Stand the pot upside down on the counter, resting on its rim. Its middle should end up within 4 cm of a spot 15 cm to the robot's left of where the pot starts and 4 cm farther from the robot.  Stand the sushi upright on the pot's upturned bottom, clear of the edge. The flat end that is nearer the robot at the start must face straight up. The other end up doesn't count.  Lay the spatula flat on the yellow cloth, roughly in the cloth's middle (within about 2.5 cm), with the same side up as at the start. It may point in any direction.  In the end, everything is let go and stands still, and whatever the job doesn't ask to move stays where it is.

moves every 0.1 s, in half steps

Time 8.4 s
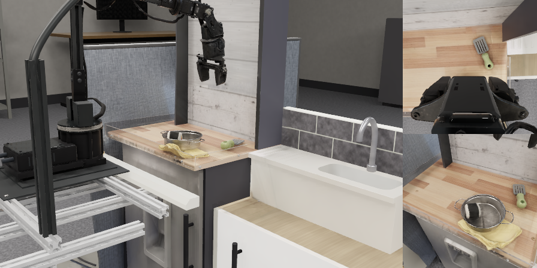C514 R507539536512598515440495580052

R489510500501510502488
R478522498502518506488
R468534495505526507493
R463540493505532509500
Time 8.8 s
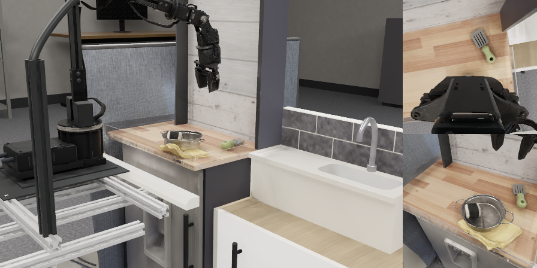C514 R504542534511598515451492587040

R461542493504532511500
R462542495506532510500
R461542493506532510500
R460542492506532510500
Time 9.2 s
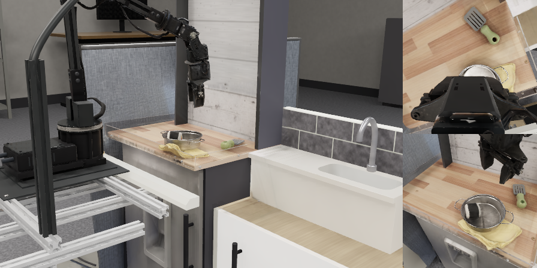C514 R496552532508598518478484596040

R463542493506534510500
R463540493504532509500
R475524497502518506500
R480520499504514505500
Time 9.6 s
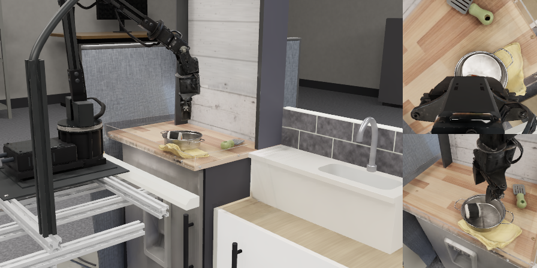C514 R491559531506598519498481598040

R480522499504518505500
R477522496502516506500
R482516498501512504500
R489510500501506502500
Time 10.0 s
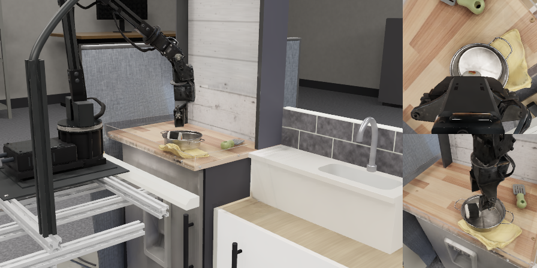C514 R488563530505598520508479597040

R492508501503506501500
R487510501501508504500
R487514499501508504500
R489512498501508502500
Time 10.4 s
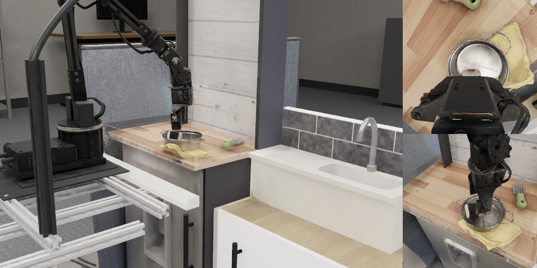C514 R486565530505597522515478596040

R487512499501508502500
R492508501
R494504502
R496502501
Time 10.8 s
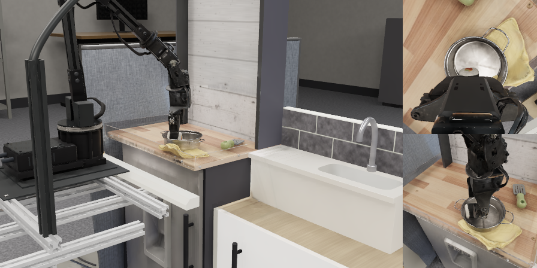C514 R485566530505597522517478596040

R496500501
R496502501
R496502501
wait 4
R499512503
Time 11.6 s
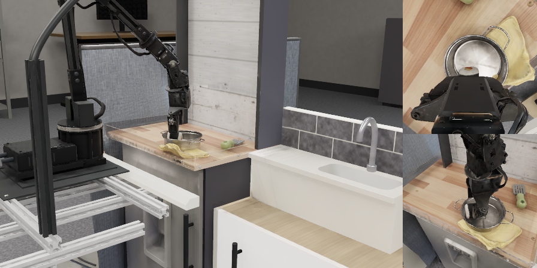C514 R485566530506597522517477596040

R500522504
R499524503
R497520499
R496518500
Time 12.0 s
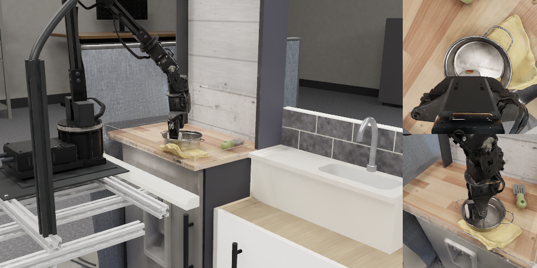C514 R485569531507597523519476595040

R499516503
R499518503
R499518503
R498518501
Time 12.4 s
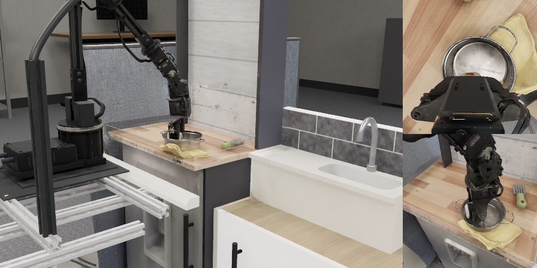C514 R485572531507597523519476595040

R498512501
R497506499
R497504499
hold
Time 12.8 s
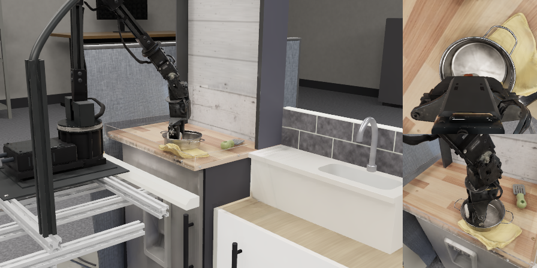C514 R485573531507597523519476595040

R500502500499498503473
R499504498499498503473
R500502500500498500485
R500502500500500500490
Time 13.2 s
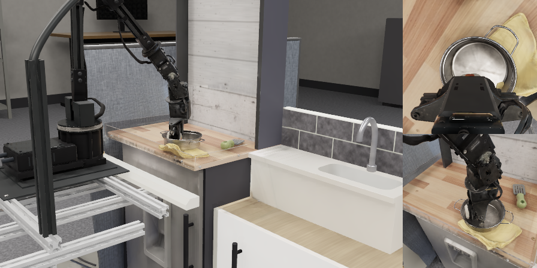C514 R485573531506597523518476595023

R499502498499500503490
R500500500501500502490
hold
hold
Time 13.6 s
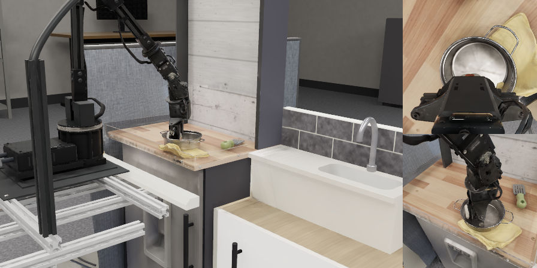C514 R485573531506597523518476595023

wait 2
R506492498
R509484496
R515470488
R525454486
R536438505500500496490
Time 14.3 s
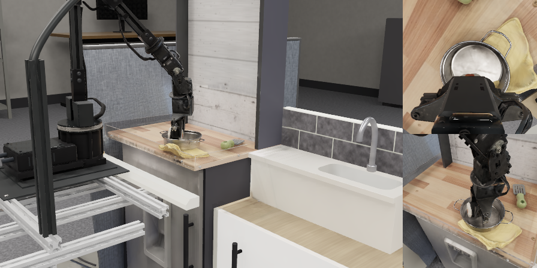C514 R487568530502598522518478596023

R542426527500498494490
R536454550502494495490
R528486567502492495490
R517502573499492498490
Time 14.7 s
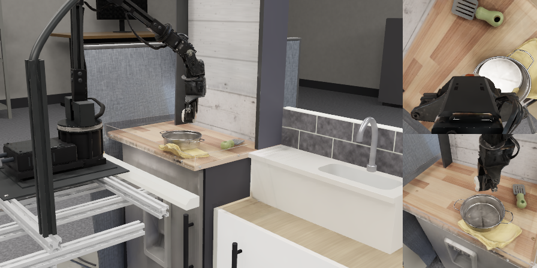C514 R494561540505597524515476596023

R506504543498494501490
R510500543500492500490
R518500557499492498490
R518502570499492498490
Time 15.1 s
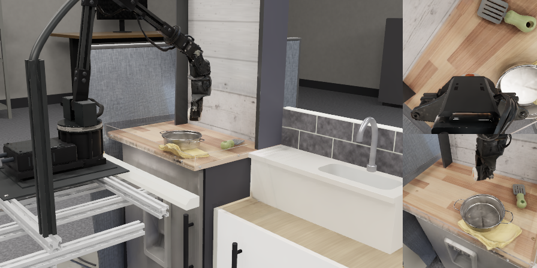C514 R497561549504597524512476596023

R510522554500494500490
R508536533
R503538520498498501490
R504522516
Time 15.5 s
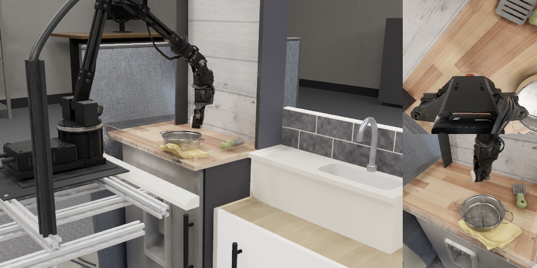C514 R499568556501598522509478597023

R502514510
R501514504
R499516503
R496514501
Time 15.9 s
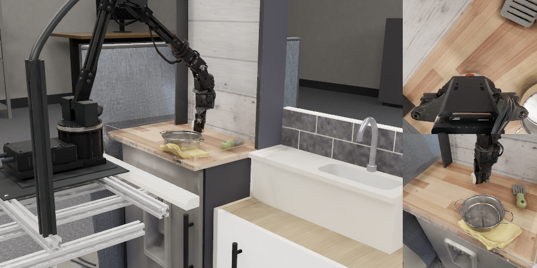C514 R500572557503597523510477597023

R496512501
R496510501
R496512501
R498510501
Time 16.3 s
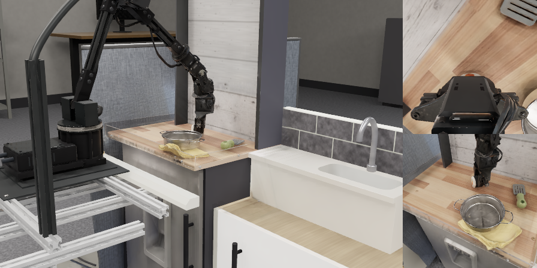C514 R499575557503597523510477597023

R496504501
hold
hold
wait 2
R499498503501498497526
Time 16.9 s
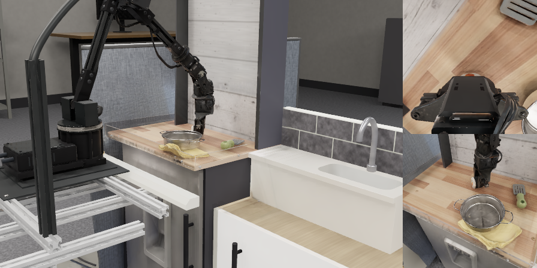C514 R499575557503597523509477597027

R500498500499498498526
R500498500500500500517
hold
hold
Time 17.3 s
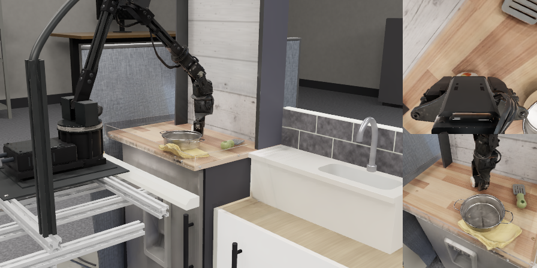C514 R499575557503597523509477597048

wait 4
R505464496
R510428494
R510430475504508511500
R511444457508518521500
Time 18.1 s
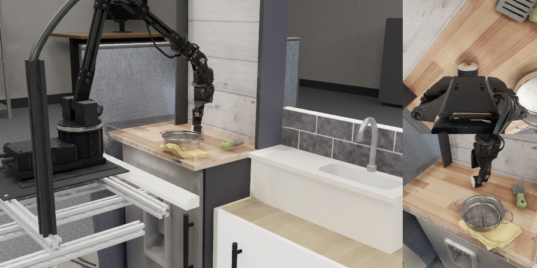C514 R498566554496597523512478597048

R508478443508524527500
R502496444509524529500
R499502447508524531500
R498506445506522532500
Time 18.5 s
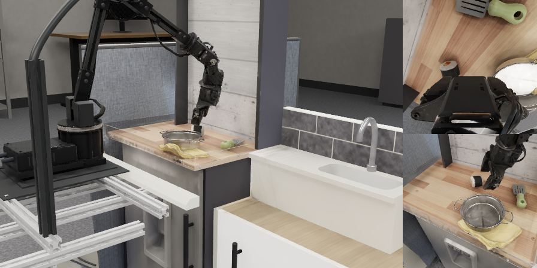C514 R498564544481593530531477592048

R501504446506522532500
R502500448506524532500
R502502450507524534500
R503502452508522533500
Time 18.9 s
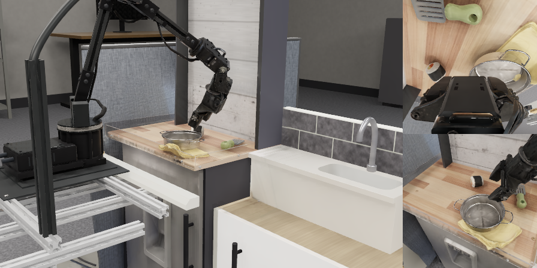C514 R497564534465585538549482585048

R507500450508522531500
R507500450506522532500
R509498469505516518500
R507500474503514514500
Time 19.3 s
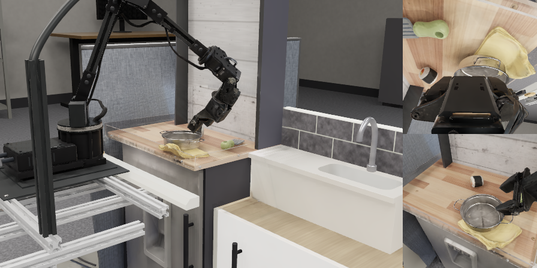C514 R498564527456577545560489579048

R503498475505512518500
R503502473505514518500
R504502477503512514500
R503500486502508510500
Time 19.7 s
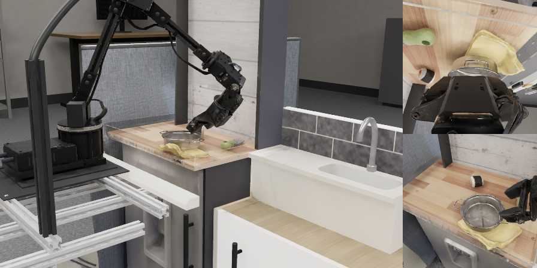C514 R497564522451571550566493575048

R504498488501508508500
R503498486502508510500
R504500483502510510500
R504500483502510510500
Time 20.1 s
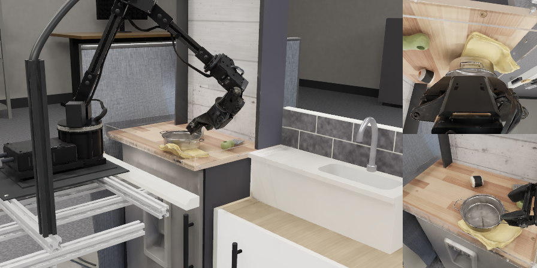C514 R497564520448567553569497572048

R503500486503508507500
R503500492501506504500
R503500497
hold
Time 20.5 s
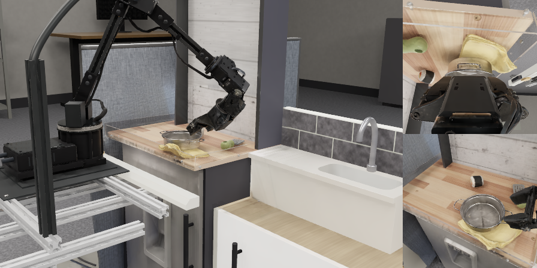C514 R498564519448566554571498570048

hold
hold
R499510498
R496520501
R495522504
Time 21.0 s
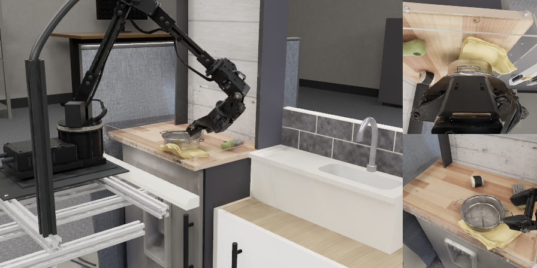C514 R498565519448565555572499569048

R499516503
R496514501
R495516504
R493518505
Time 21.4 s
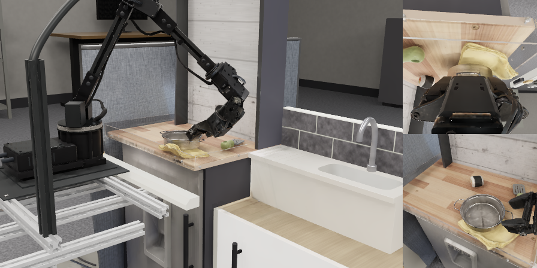C514 R497568519448565556573499569048

R493518505
R494516502
R496510501
R496506501
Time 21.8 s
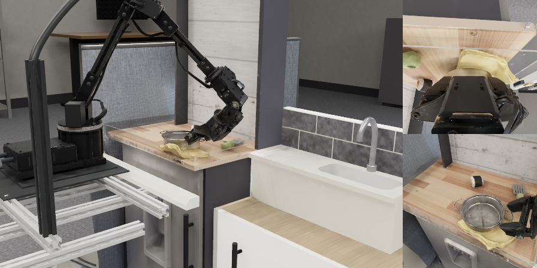C514 R497570519448565556573499569048

R499504503
hold
hold
hold
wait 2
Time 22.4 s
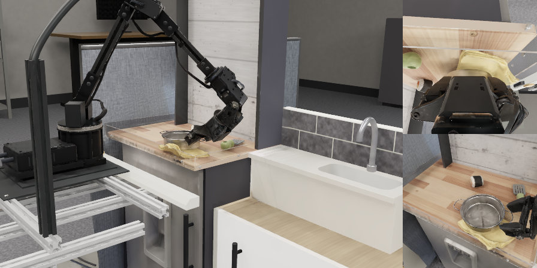C514 R497570519448565556573499569048

hold
R500500500500498500460
R500500500500498500460
R498500501500500500466
